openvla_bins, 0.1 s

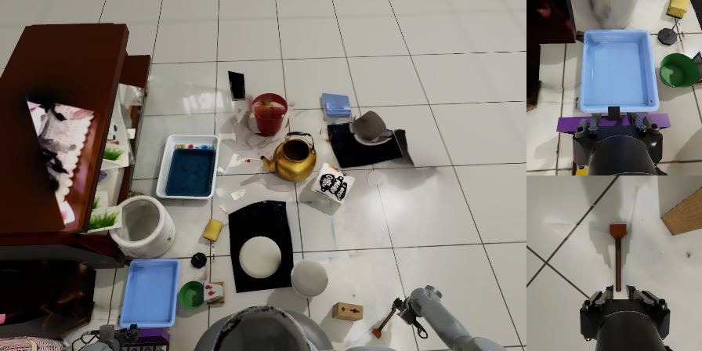R 571 589 1384, 0 48 88, -71 -62 34, 24. L -517 608 1265, -1 16 99, 100 -3 2, 51. Camera 1542, 0 -48 -88

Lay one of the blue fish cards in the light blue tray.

128 128 128 128 128 128 64 129 127 127 128 128 128 137
